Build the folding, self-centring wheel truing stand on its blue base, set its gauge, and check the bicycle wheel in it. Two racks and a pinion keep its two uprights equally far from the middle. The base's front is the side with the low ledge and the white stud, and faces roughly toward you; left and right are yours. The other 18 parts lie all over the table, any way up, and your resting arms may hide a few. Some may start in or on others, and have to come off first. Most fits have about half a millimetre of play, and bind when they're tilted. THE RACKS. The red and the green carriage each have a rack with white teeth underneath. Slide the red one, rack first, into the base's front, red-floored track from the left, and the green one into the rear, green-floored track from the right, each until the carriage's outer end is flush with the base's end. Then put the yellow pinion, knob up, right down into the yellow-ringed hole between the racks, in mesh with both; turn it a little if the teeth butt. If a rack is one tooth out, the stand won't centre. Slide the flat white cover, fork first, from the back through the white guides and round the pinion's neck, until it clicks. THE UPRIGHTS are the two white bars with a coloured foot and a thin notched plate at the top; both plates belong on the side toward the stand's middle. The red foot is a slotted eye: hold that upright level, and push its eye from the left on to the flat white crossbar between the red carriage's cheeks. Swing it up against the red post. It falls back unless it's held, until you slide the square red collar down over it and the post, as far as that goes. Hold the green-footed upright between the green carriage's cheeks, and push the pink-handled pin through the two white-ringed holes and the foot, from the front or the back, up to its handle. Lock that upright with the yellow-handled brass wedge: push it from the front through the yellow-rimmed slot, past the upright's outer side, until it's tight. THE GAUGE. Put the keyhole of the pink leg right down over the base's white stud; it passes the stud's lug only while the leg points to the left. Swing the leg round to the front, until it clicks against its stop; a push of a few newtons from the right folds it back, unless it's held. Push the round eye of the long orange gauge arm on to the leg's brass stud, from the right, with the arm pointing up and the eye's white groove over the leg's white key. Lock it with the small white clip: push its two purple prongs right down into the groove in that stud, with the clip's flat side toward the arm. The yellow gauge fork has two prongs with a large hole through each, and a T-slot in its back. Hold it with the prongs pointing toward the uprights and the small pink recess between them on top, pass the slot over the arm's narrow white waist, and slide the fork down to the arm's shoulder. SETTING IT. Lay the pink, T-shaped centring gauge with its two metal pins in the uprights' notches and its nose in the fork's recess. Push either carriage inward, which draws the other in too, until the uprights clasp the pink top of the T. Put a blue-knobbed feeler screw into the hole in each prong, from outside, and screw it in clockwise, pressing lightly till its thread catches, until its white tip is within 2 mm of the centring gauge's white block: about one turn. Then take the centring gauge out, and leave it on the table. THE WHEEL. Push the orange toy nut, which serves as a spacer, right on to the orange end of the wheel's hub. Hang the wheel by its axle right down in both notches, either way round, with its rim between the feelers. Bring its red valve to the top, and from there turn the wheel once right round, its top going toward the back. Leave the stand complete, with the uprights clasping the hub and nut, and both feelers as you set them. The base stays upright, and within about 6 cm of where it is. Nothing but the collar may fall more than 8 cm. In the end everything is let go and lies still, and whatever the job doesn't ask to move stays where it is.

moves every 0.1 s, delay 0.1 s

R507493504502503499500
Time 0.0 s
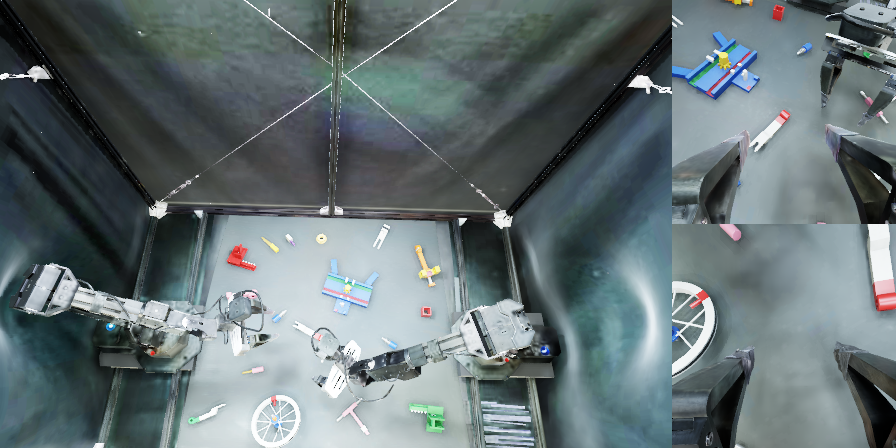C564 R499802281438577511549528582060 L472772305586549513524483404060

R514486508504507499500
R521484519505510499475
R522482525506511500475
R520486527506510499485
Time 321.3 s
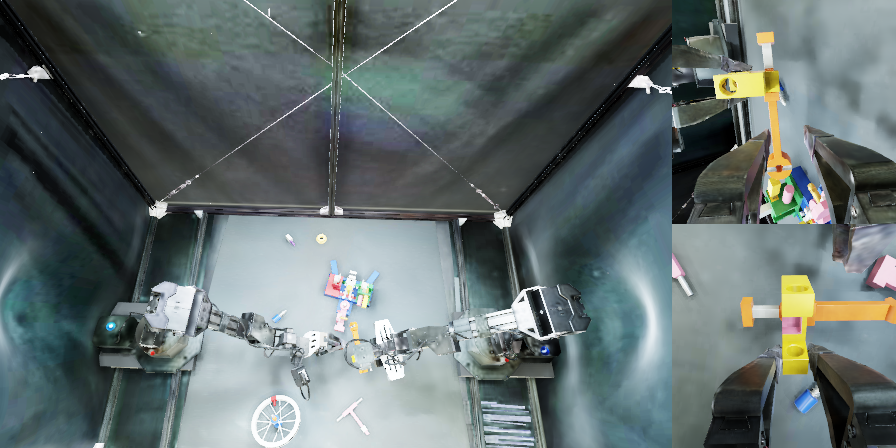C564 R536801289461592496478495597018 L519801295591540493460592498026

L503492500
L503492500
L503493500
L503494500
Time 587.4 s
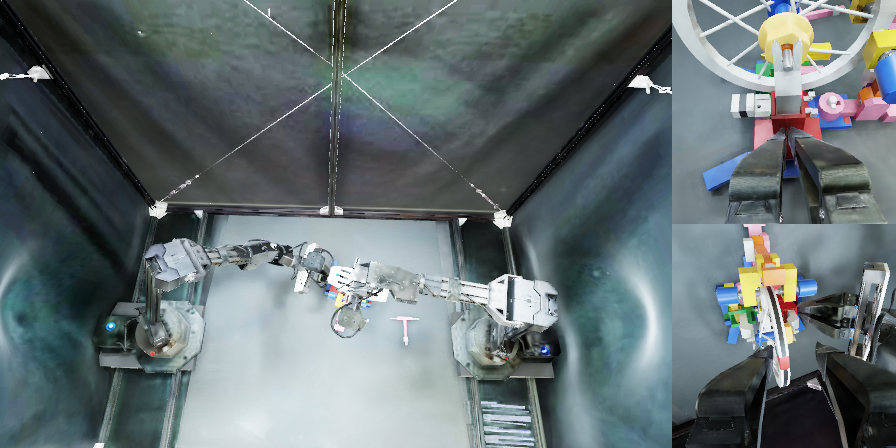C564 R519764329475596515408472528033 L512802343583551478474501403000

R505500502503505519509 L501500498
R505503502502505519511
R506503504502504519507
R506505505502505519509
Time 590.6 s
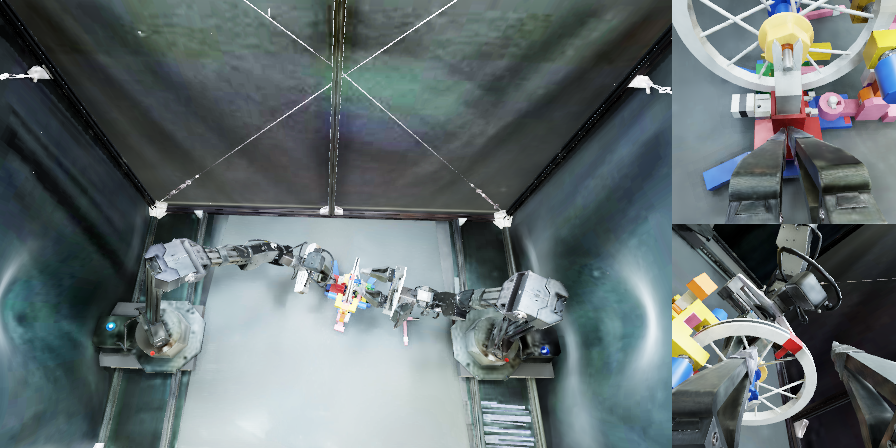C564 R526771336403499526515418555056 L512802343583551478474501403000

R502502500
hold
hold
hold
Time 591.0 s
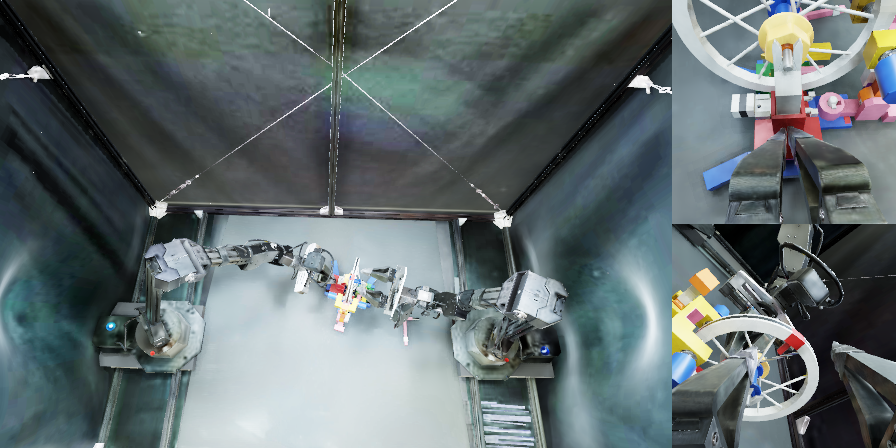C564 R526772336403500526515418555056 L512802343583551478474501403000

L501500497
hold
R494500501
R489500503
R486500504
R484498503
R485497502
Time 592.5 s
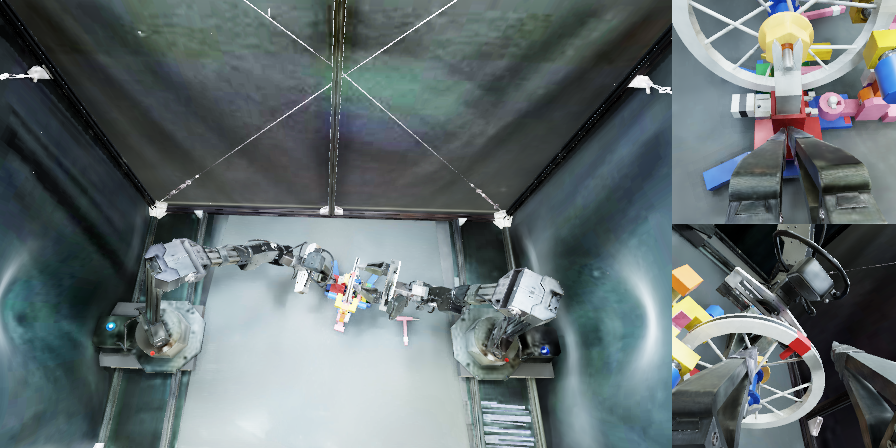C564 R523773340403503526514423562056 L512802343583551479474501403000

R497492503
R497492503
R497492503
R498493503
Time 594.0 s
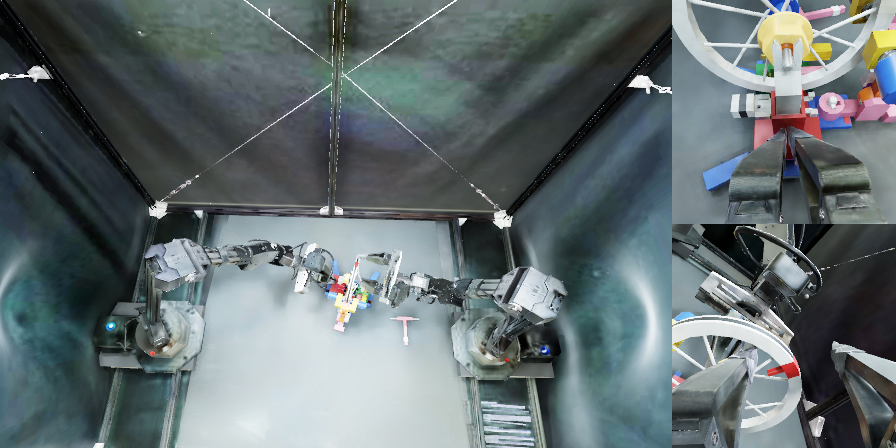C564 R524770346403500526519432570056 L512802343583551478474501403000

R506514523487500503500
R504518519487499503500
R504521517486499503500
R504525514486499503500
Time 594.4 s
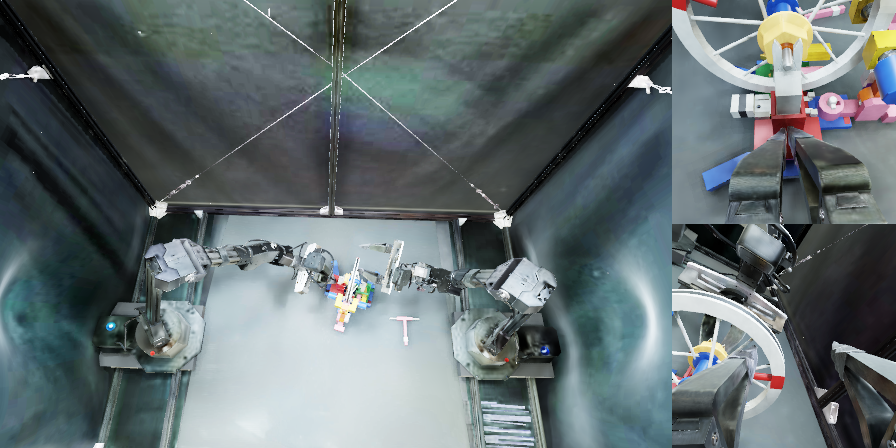C564 R526775355404500526523447582056 L512802343583551478474501403000

R504527512486500503500
R502528506487500503500
R501526503488499503500
R500520500491499502500
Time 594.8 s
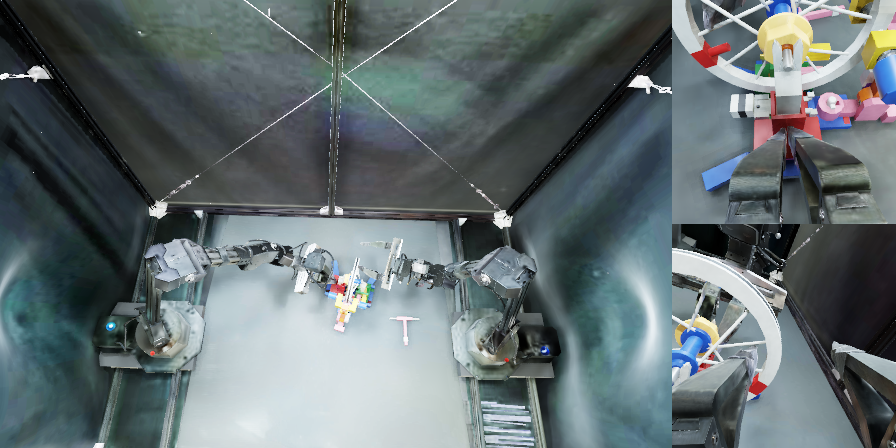C564 R527783359404500527525462589056 L512802343583551478474501403000

R500517497492499501500
R500515495493499501500
R500514495494499501500
R499512495495500501500
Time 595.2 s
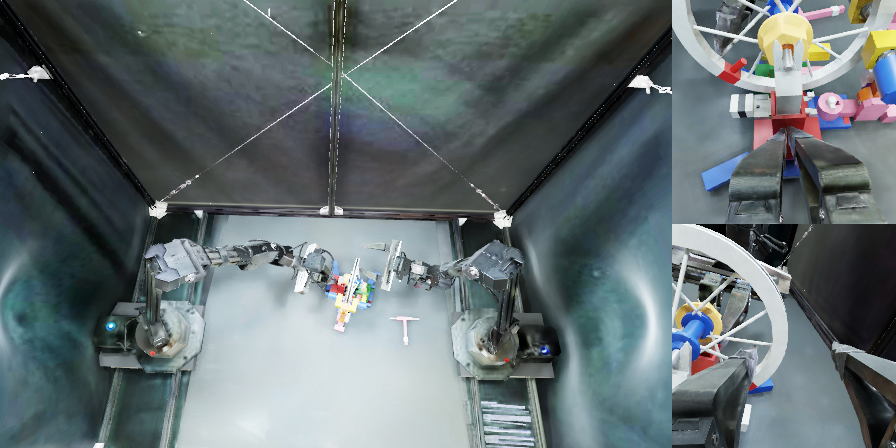C564 R527788359404500527525471592056 L512802343583551478474501403000

R499512495495500501500
R499510494496499500500
R498509492496498500500
R498509492496498501500
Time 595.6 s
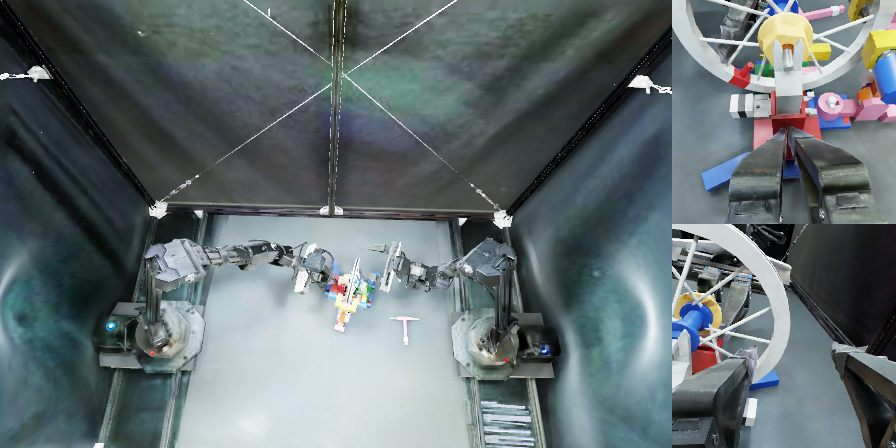C564 R527790359404500528527475593056 L512802343583551478474501403000

R499507493497498500500
R499505494
R499503494
R500504495
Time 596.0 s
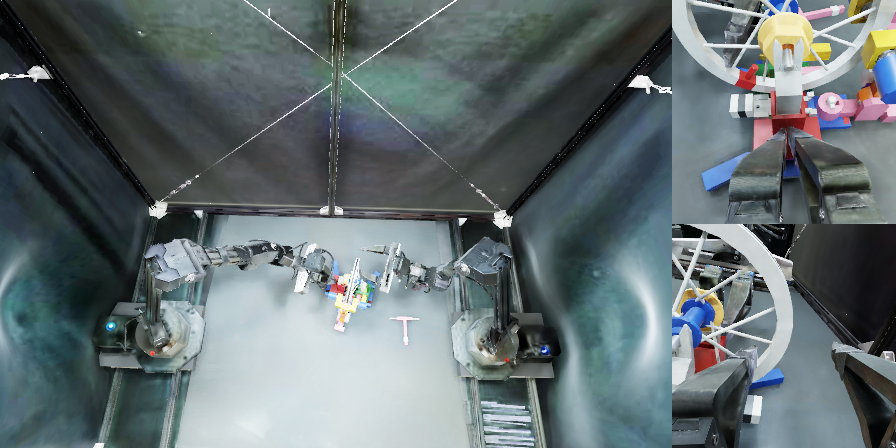C564 R527791359404500527527478594056 L512802343583551478474501403000

R499503494
R499504494
R499503495
R500502497
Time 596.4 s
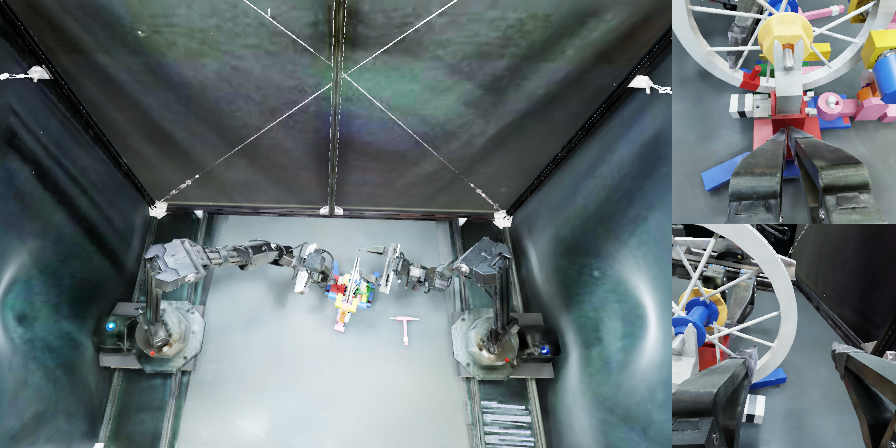C564 R526792358403500526526478594056 L512802343583551478474501403000

R501501499
R501501499
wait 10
R508499498501501500500
R515498497
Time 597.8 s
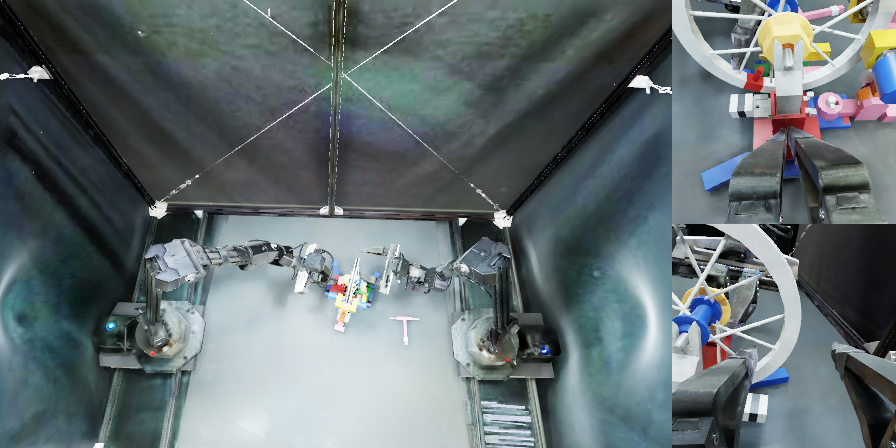C564 R527792357403501526525478594056 L512802343583551478474501403000

R517497497
R517496501
R511492503504501500500
R507490504506500500500
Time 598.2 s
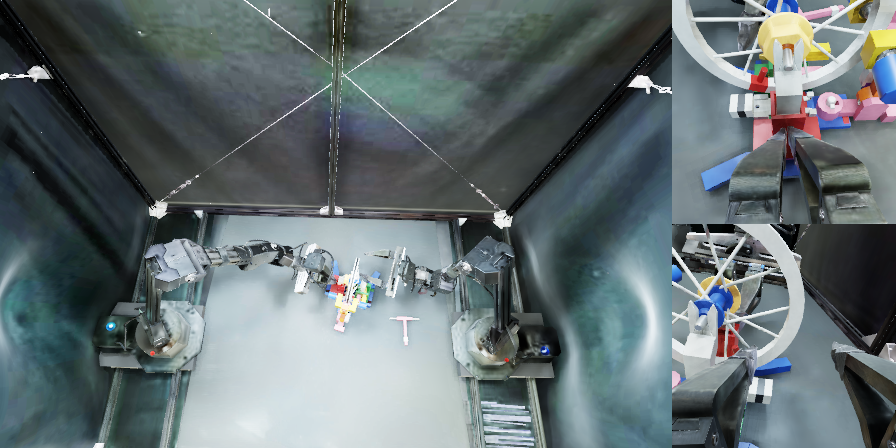C564 R531792355403501526525477594056 L512802343583551478474501403000

R502481506510500498500
R500475507513500497500
R499471504515501497500
R500470501515501497500
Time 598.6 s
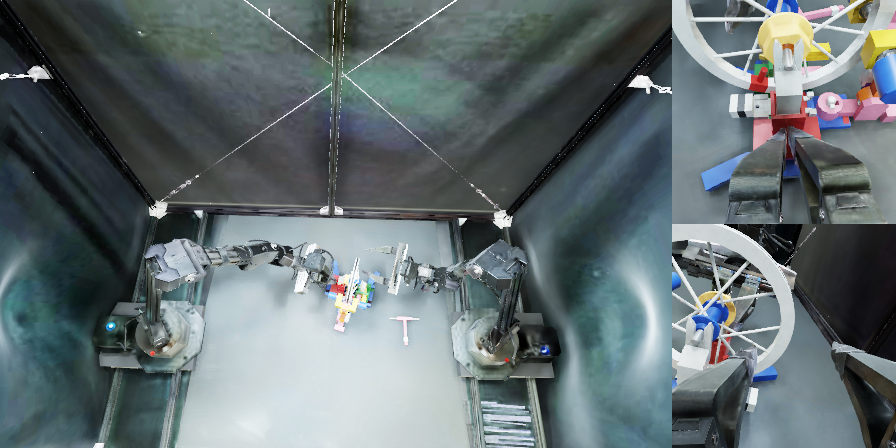C564 R532784356403500525523463590056 L512802343583551478474501403000

R499471494515501496500
R497473488515500496500
R494476482515500496500
R494480481515500496500
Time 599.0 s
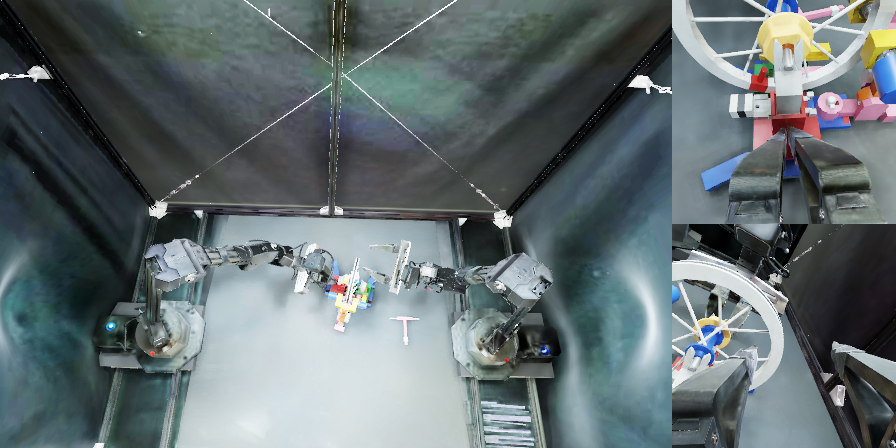C564 R531775353403500526521445580056 L512802343583551478474501403000

R495486484512500497500
R497492488508501498500
R498495493505501499500
R498497494504501500500
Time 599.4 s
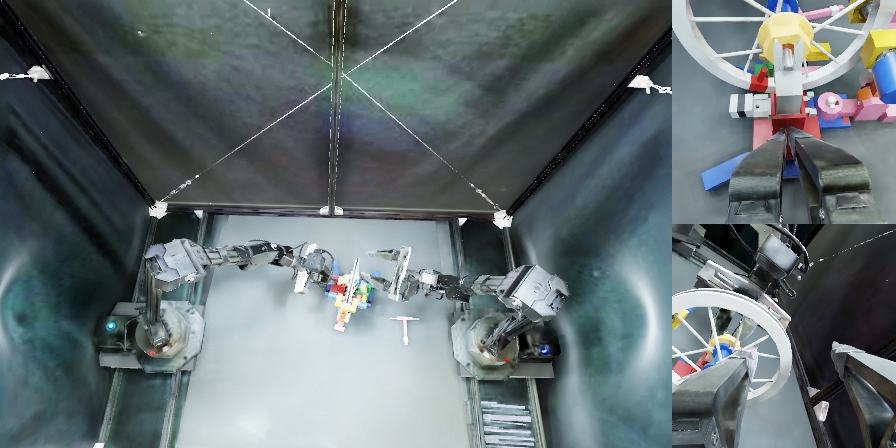C564 R530771347403500525519434573056 L512802343583551478474501403000

R498497495504501499500
R497497494504501499500
R497496496
R498498498
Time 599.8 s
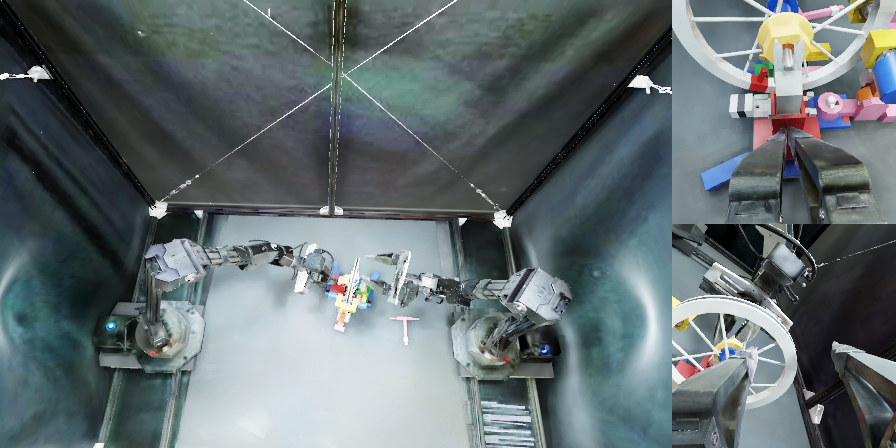C564 R529771344403501526518430570056 L512802343583551478474501403000

R499498501
hold
R500500502
hold
R499499502
hold
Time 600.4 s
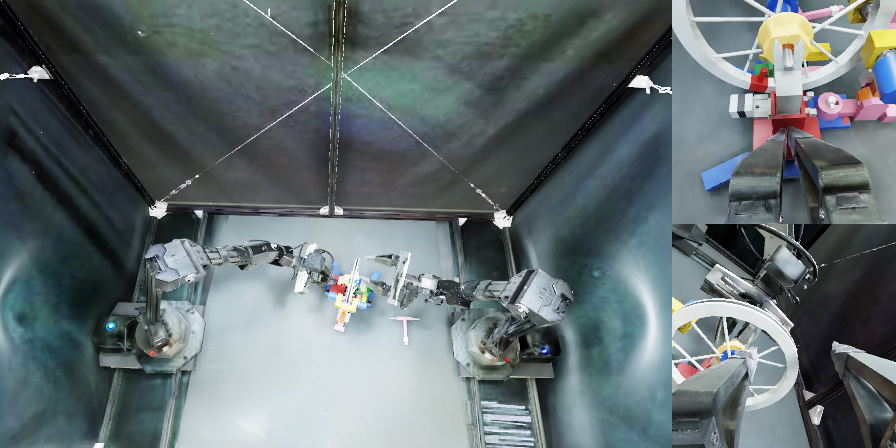C564 R529770344403501526518431570056 L512802343583551478474501403000

hold
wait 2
R499500502499499501500
R499499504
R494499506
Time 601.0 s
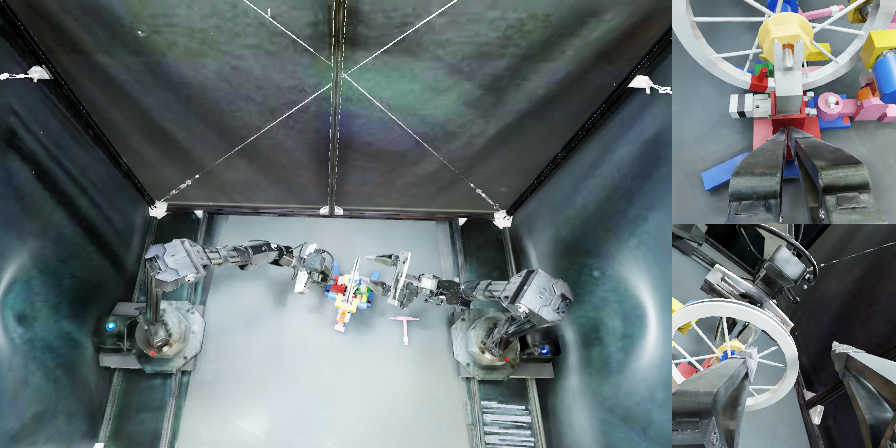C564 R529770344403500525518431570056 L512802343583551478474501403000

R489499509
R486500508
R484500507
R491504513493500502500
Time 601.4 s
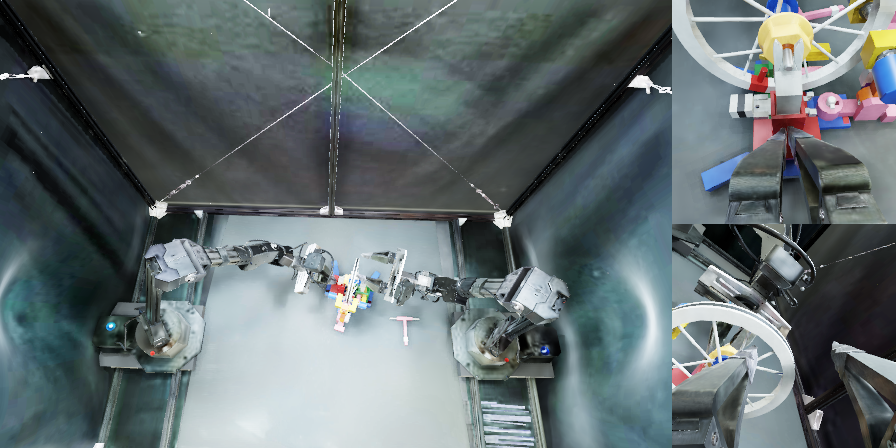C564 R526770346403500526519431570056 L512802343583551478474501403000

R498508521487500503500
R504513527485500504500
R506517529485501504500
R505523524485501504500
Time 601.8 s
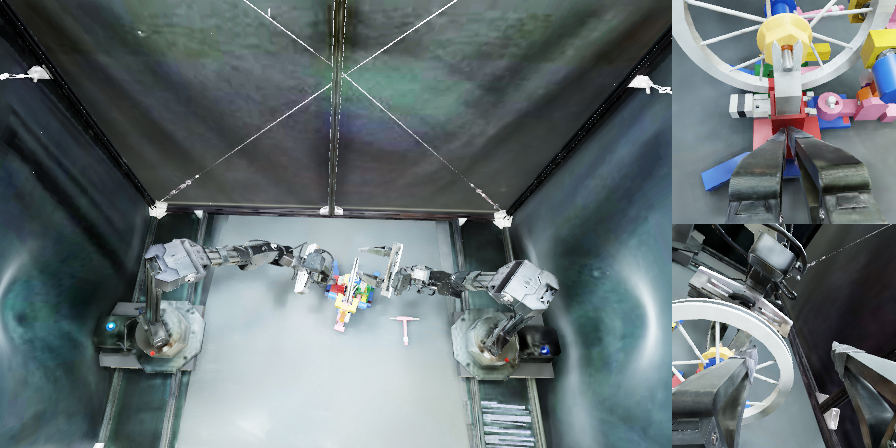C564 R525773352403500525520443579056 L512802343583551478474501403000

R504525518485500504500
R502527512486500504500
R501524507487500504500
R501519504490500503500
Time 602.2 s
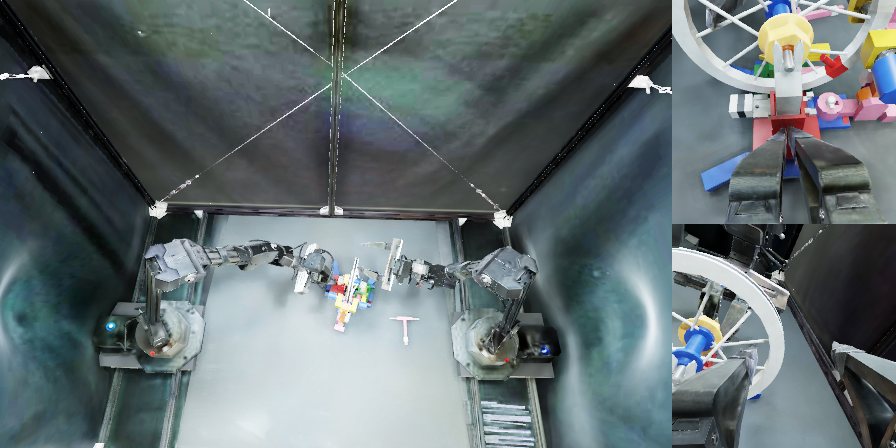C564 R527783358403500526524461589056 L512802343583551478474501403000

R500515502492500502500
R500512501493500502500
R499511500494500502500
R499510499494500502500
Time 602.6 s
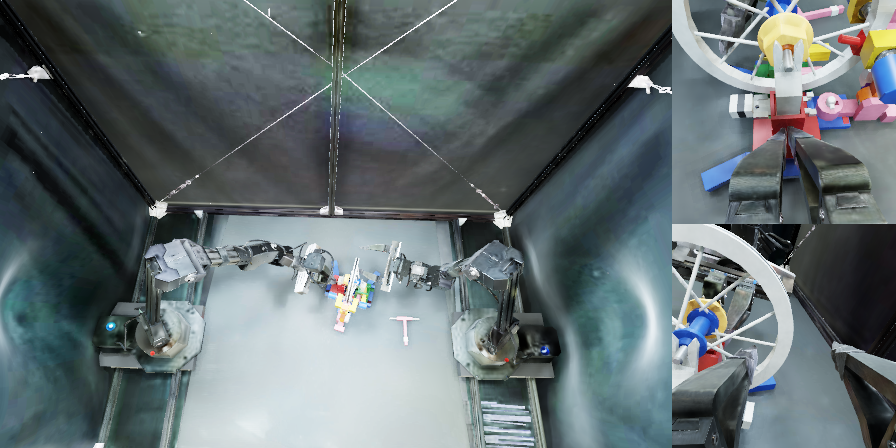C564 R527788358403501526524470592056 L512802343583551478474501403000

R499508499495500502500
R499507499496500502500
R498506497496499502500
R498506497496499502500
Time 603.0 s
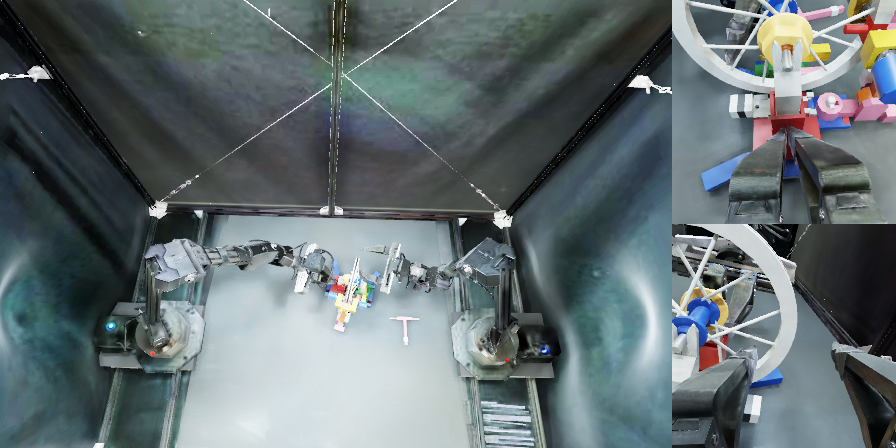C564 R527791358403500526525475594056 L512802343583551478474501403000

R498504497497499501500
hold
hold
hold
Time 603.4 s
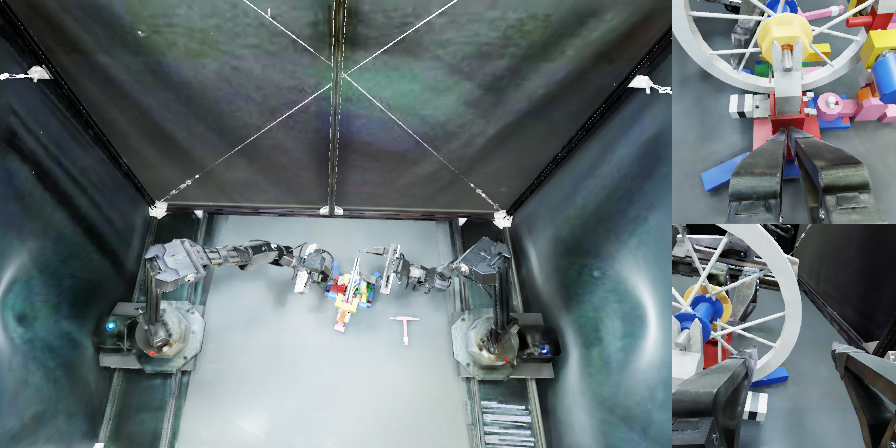C564 R527792357403500526525478594056 L512802343583551478474501403000

R507499498
R514497497501500500500
R518498497
R518497498
R513493500503501500500
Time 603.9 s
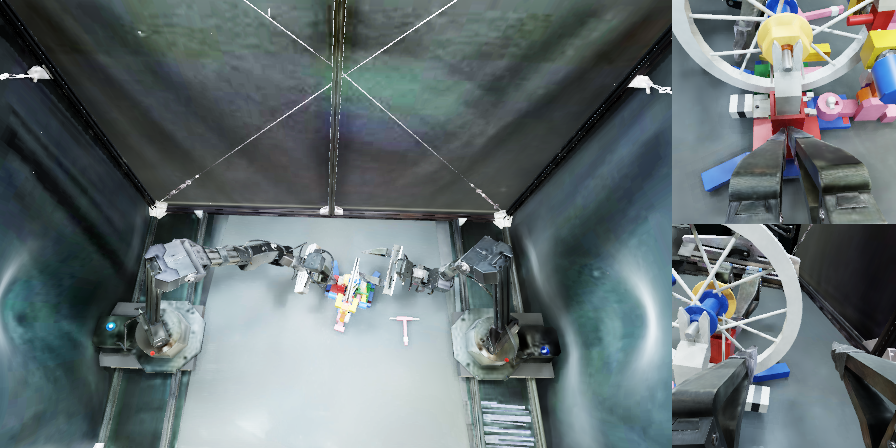C564 R530792356403500525525478594056 L512802343583551478474501403000

R510490502505501499500
R506481504510501498500
R503475505514501496500
R502472501516500495500
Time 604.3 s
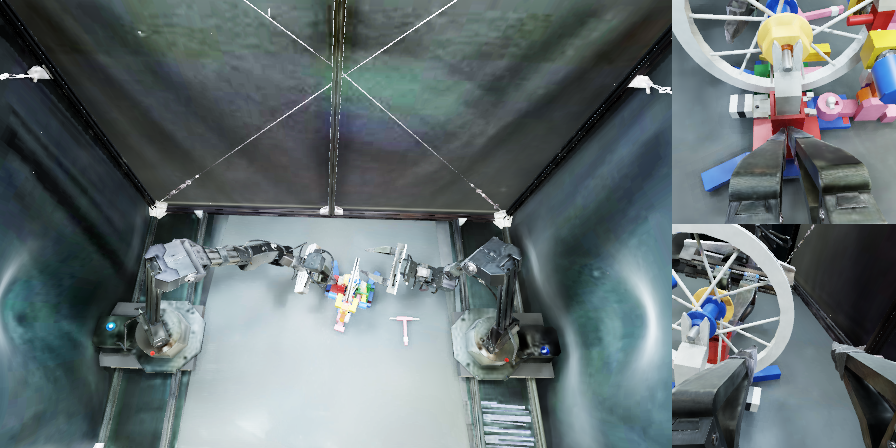C564 R531786357403499525524468591056 L512802343583551478474501403000

R502471497516500495500
R502473491515501495500
R501475486515501495500
R498478479515500496500
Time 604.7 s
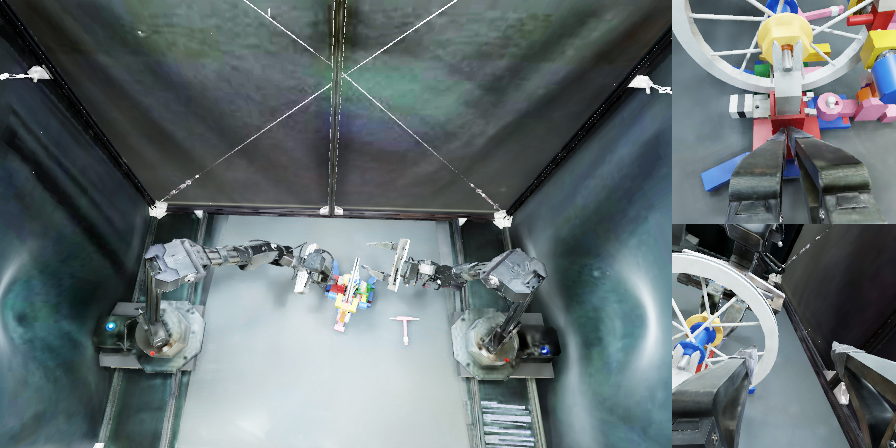C564 R531776355403499526523449583056 L512802343583551478474501403000

R498483478515500495500
R498489481512500496500
R499494486508500497500
R501498490505501498500
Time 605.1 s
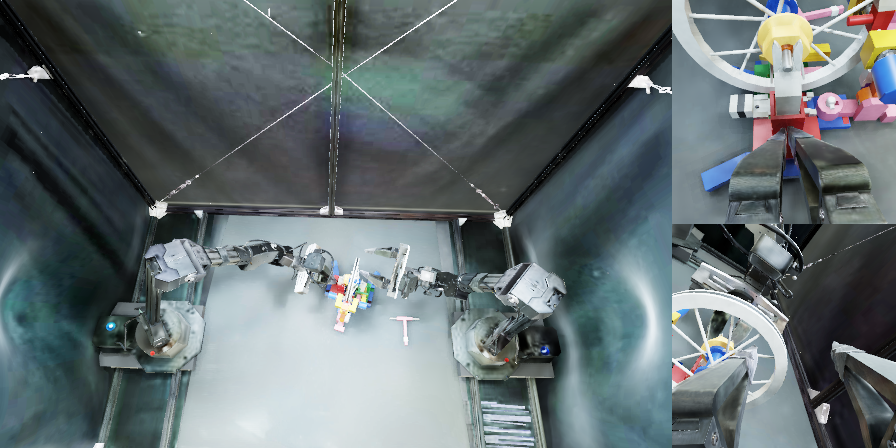C564 R529771349403499525519436574056 L512802343583551478474501403000

R501499492504501498500
R501500491504501498500
R500499492505501498500
R501500494503501498500
